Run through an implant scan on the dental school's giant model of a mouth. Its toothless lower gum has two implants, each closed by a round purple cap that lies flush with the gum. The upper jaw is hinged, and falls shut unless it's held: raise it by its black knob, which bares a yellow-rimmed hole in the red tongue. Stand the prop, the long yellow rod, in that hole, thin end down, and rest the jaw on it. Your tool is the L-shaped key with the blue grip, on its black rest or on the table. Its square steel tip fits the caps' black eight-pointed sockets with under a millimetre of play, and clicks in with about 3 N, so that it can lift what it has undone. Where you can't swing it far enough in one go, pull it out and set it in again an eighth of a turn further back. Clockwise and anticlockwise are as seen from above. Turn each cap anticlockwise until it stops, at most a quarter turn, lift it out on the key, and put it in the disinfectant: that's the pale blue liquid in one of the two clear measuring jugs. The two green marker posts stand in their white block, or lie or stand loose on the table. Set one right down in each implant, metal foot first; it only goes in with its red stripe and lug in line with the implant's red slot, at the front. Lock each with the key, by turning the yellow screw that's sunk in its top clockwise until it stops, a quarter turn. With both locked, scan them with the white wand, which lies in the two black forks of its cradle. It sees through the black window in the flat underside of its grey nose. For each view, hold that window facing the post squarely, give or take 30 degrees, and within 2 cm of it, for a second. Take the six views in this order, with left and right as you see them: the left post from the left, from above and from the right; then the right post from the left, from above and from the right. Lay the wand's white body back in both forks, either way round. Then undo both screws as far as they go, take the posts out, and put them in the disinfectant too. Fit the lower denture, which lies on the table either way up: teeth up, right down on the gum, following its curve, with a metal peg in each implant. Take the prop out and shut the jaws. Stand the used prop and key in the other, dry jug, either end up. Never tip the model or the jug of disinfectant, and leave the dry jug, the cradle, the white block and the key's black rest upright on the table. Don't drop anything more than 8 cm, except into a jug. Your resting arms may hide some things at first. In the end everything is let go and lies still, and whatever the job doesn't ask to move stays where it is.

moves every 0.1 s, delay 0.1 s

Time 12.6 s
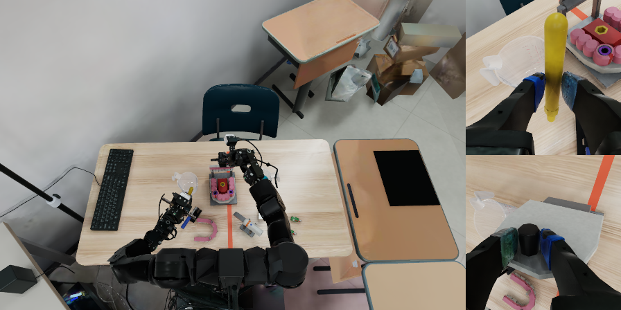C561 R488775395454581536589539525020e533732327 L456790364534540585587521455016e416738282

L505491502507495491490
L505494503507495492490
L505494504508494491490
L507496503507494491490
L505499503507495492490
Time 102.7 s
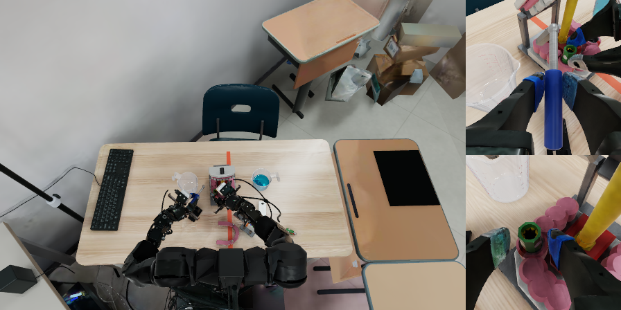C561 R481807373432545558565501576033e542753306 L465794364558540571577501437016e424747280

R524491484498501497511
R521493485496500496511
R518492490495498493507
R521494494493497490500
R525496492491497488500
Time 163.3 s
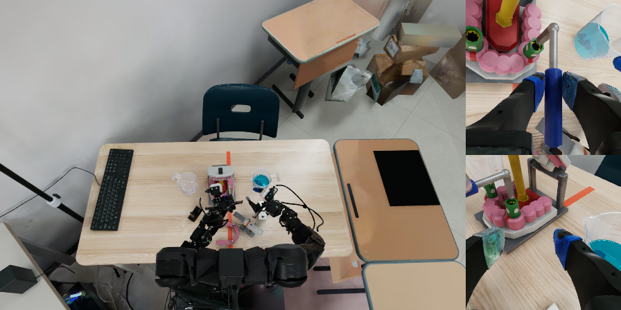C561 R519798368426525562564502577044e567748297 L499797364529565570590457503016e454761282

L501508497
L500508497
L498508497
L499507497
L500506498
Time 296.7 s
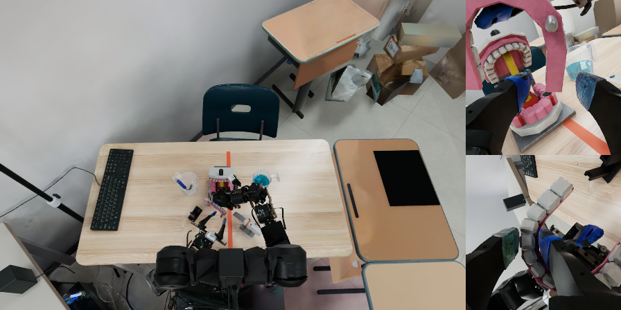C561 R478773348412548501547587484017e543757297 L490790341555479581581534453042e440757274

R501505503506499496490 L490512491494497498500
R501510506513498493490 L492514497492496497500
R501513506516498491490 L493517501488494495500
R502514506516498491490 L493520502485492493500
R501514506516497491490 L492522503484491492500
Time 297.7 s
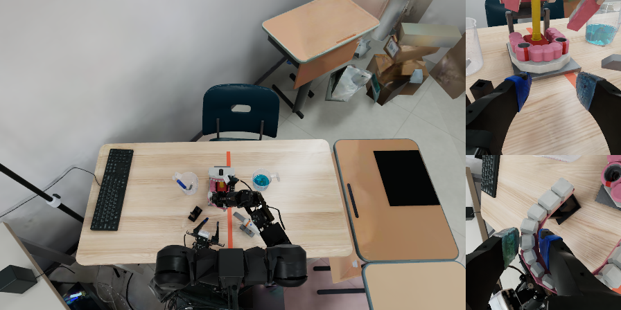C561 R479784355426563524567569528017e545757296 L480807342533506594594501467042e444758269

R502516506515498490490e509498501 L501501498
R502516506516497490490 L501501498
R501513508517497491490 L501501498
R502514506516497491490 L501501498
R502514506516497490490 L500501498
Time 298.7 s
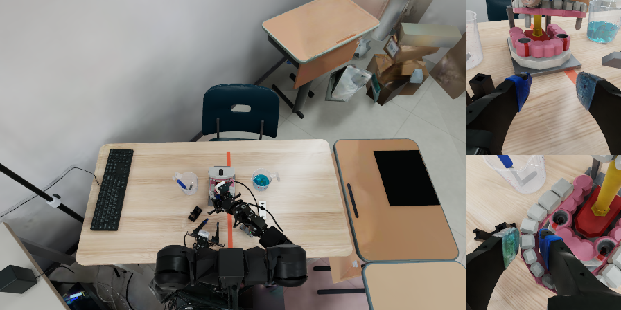C561 R480797363443560556578517560017e547757296 L481807341533506594595500467042e444758269

R499511512513498493490
R499509516510498495490
R500504518508499496490
R500501515504499498490
R498500511
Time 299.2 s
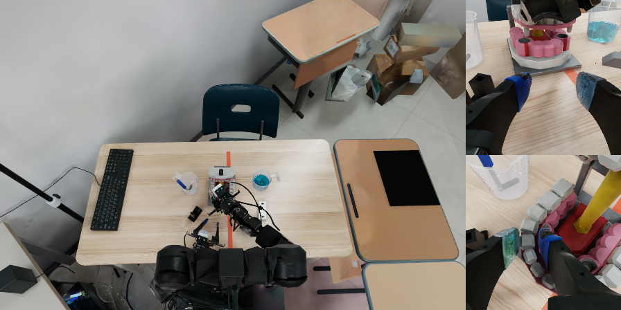C561 R480802368447556564577501563017e544756299 L481807341533506594595500467042e444758269

R499498511
R498497509
R499497506
R498500505e501496508
R498503505e500496509
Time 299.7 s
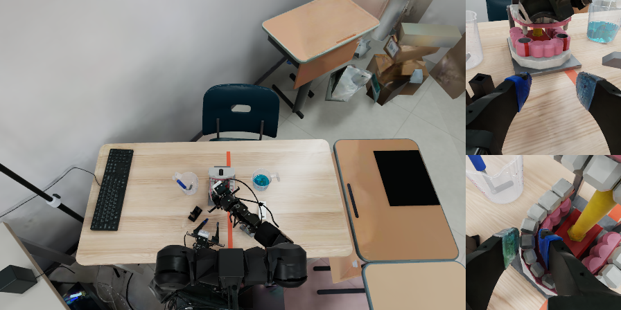C561 R479802371446556563577502564017e542755301 L481807341533506594595500467042e444758269

R500505505
R501504503
R497499501
R496497501
R497497501
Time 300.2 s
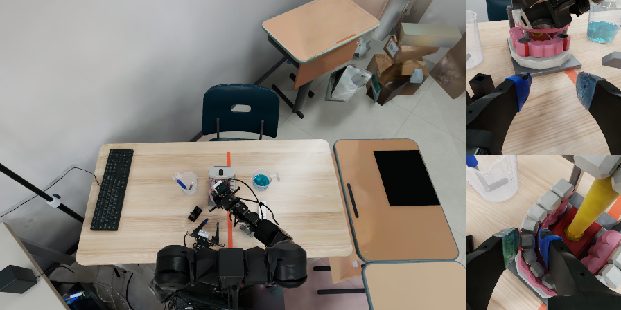C561 R481805373448556564577501563017e542754303 L481807341533506594595500467042e444758269

R497497501
R497497501
R498498501
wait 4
R499503500
R499506499501499499490
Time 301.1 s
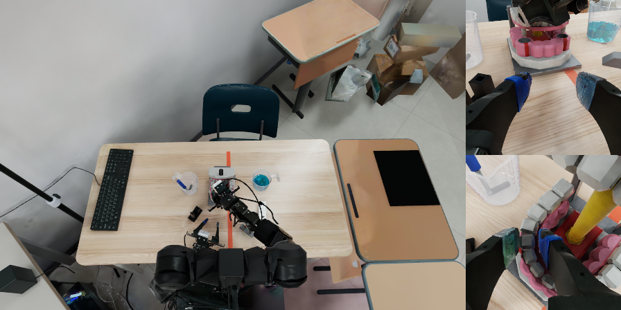C561 R480804373447555564577501564017e542754303 L481807341533506594595500467042e444758269

R500505499
R501506499501499498490
R500506499501498498490
R500506498
R501503500
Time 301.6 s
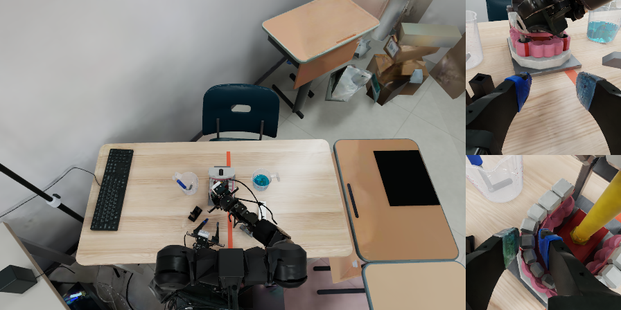C561 R479807372446556563576499565017e541754304 L481807341533506594595500467042e444758269

hold
hold
hold
hold
R503501500
R505502500498500500490
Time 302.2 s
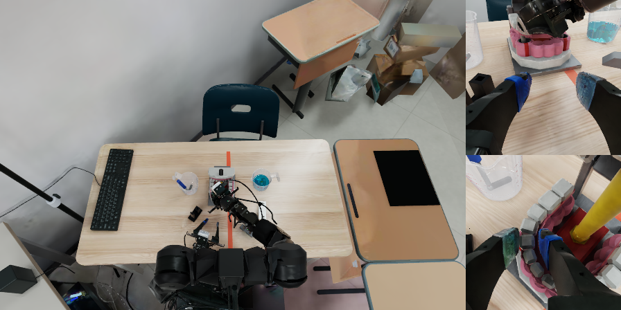C561 R479807372446556563575499566017e540754304 L481807341533506594595500467042e444758269

R503502500
R502501500500500500490
R501503501
R502506500
R503509499
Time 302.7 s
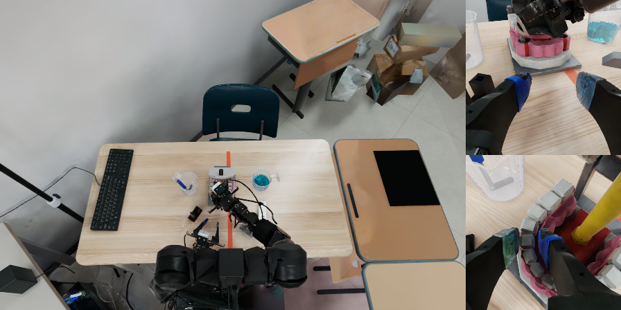C561 R480808372445556563575500566017e540754304 L481807341533506594595500467042e444758269

R501507499
R500504499
hold
hold
hold
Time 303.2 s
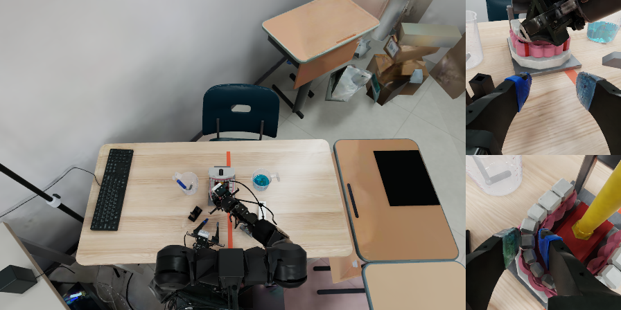C561 R480809372445556563575500566017e539754304 L481807341533506594595500467042e444758269

R500500500500500500514
R500500500500500500513
R500500500500500500511
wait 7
R508495492
R515488485
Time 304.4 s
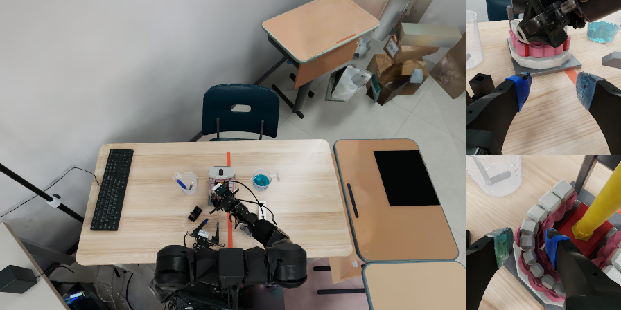C561 R480808372445555562575500566028e542754303 L481807341533506594595500467042e444758269

R519485485499501500518
R516484488498502501518
R516478494498503503510 L501494514497500501500
R520477497497503504500 L502489528494500503500
R515485499498502503500 L501486524
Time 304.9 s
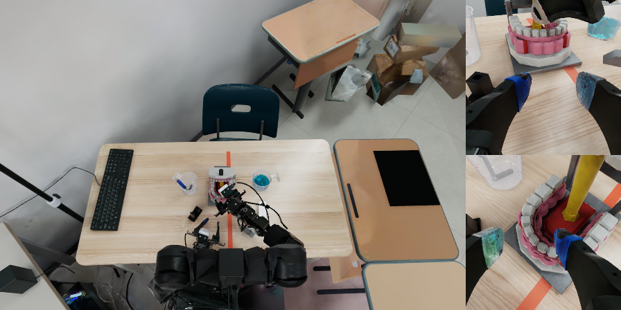C561 R489800367445556562576503564045e553754298 L482807344533514594594500467042e443758270

R515482501497503503500 L501483527499500501500
R519477500494504504500 L502487530495501503500
R525470504495505505500 L503481537496501503500
R521468507495506506500 L504479539496500503500
R516467508493506507500 L503480538495500503500
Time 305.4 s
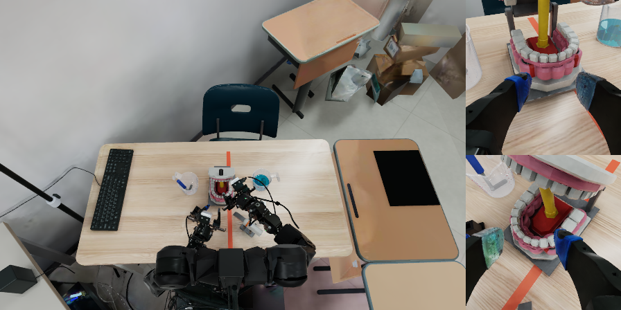C561 R497788368445558561580514558045e560752297 L483801358532524591594501466042e439757276

R513466510493506508500 L503480537496500503500
R508468515493507508500 L503481535497501503500
R502473516492508508500 L504484529497501502500
R498478514493507507500 L503486524497501501500
R497486509496503505500 L503490515
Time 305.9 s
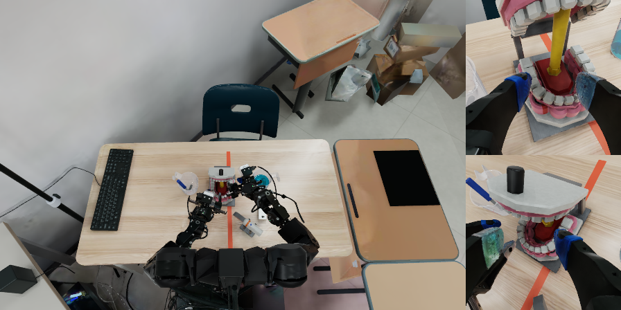C561 R500775374445560559583532545045e561750300 L483796372531534589594502466042e438756284

R495494507497502503500 L502493508
R493497507497502503500 L502497503
R491497507497502503500 L502498502
R494498506497502502500 L502498502
R494499505497502502500 L501498502
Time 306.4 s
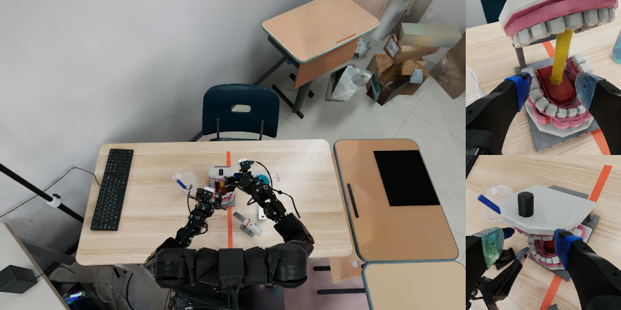C561 R497773377444559558583537542045e558750304 L483794374532534589594502466042e438756286

R494499505498502502500
R494499505498502502500
R495499505498501502500
R497499503
hold
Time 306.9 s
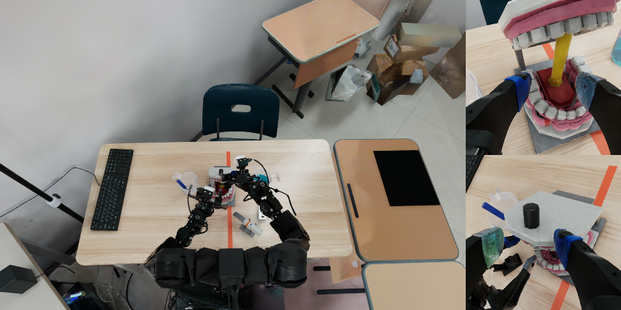C561 R494772379444559558583541538045e555750306 L484794374532534589594502465042e438756286

hold
hold
hold
R496504504
R492508508501500500500
R495506507
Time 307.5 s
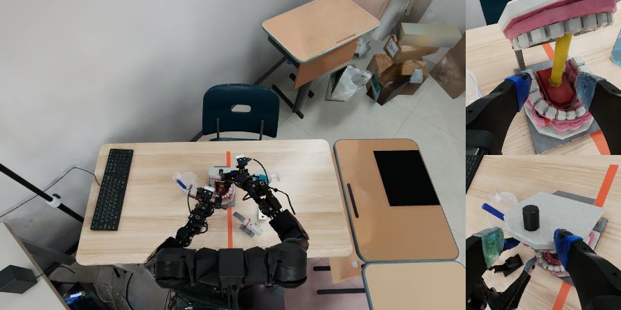C561 R492773380443559558582542538045e553750307 L484794374532534589594502465042e438756286

R496506505
R496505507
R494506506
R497504504
R498504503
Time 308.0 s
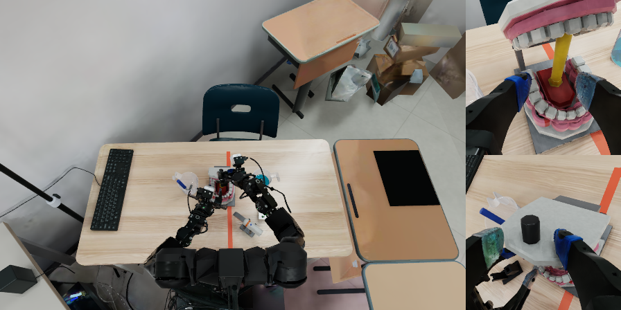C561 R490776383443559557582542538045e550750309 L484794374532534589594502465042e438756286

R496503504502500500500
R495505505
R496505505
R498504504
R499502502
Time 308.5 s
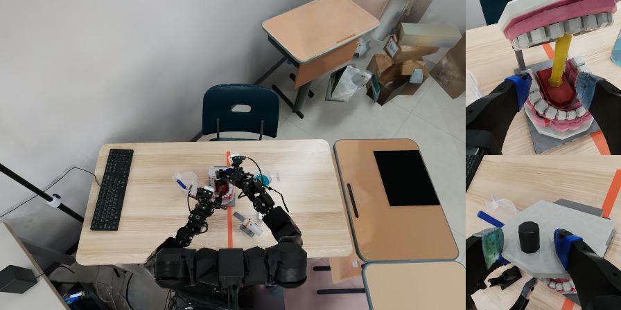C561 R488778385443558558582542538045e548750309 L484794374532534589594502465042e438756286

hold
R500499501501500500460
R500499501501500500460
R500500500500500500468
R500501500500500500482
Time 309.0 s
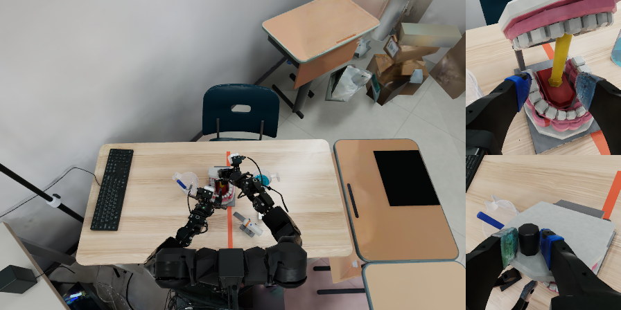C561 R488778385443558558582542539019e548750310 L484794374532534589594502465042e438756286

R500500500500500500482
R500501500500501499482
hold
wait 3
R501499504495500500490 L507504504500500501500
R501497509490500501490 L513507508
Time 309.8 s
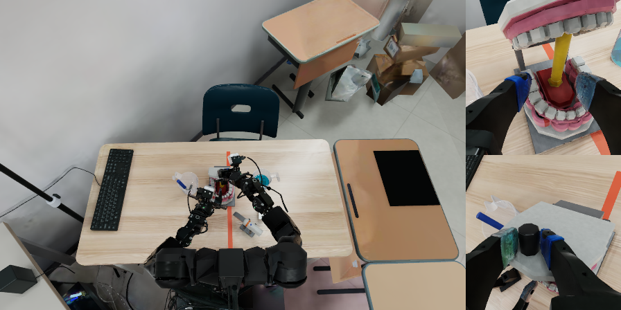C561 R488778385444559558583542538019e547749311 L484794375532534589594502466042e439756287

R501498507492500501490 L511505507
R501498508491500501490 L504502503
R501496511489500501490
R501497510490500500490
R501499507492500500490
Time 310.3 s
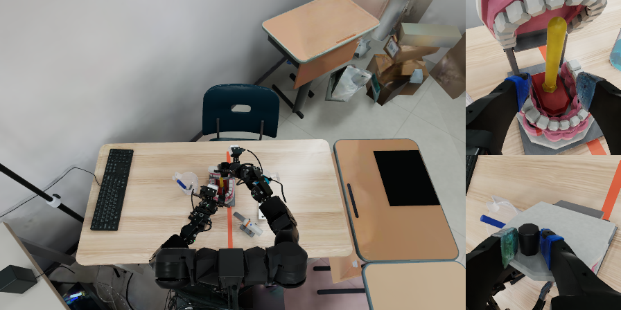C561 R488776390443568547582548531019e543744318 L487795376532534588594502466042e442757289

R501499506492500501490
R501499507492500501490
R501499505494500501490
R501500504494500500490
R501500505493500500490e495483512
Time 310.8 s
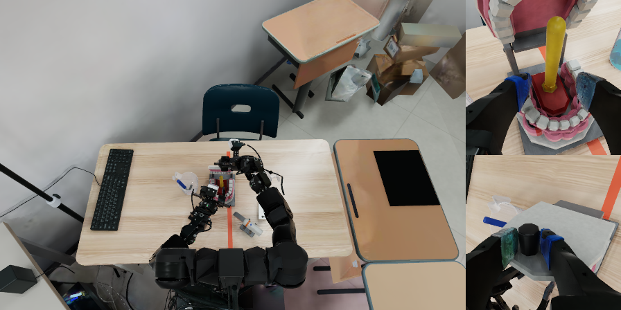C561 R488775393443572540582551525019e540738323 L487795376532534588594502465042e442757289

R501500504494500501490e497485510
hold
hold
hold
hold
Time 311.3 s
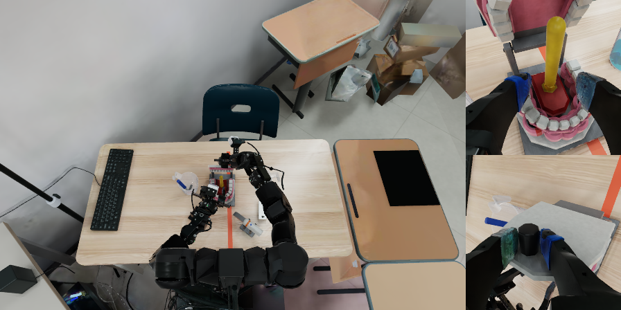C561 R488775395443574537582552523019e539734326 L487795376532534588594502465042e442757289

L503502505
L506504511
L505502509
L505502508500501500500
L504504508
L505503508
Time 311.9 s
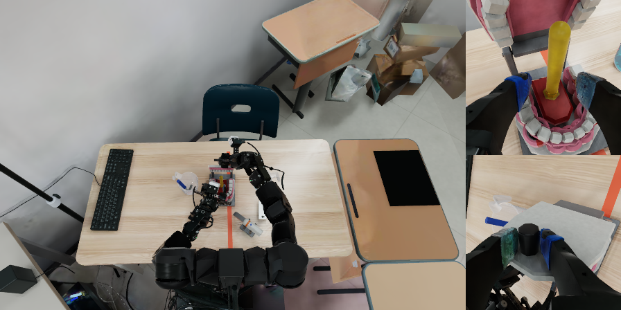C561 R488775394443574536582552523019e539734326 L488797381531534589594503466042e445757292

L504501505
L504501504
L504502505
L505502507
L504502507
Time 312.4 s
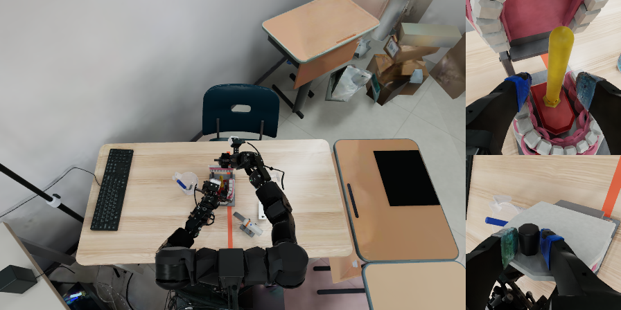C561 R488775394443574536582552523019e539734326 L489798384531534589594503466042e447757295

L503502504
L502501502
L502500500
L502500500500501500460
L502500499500501500460
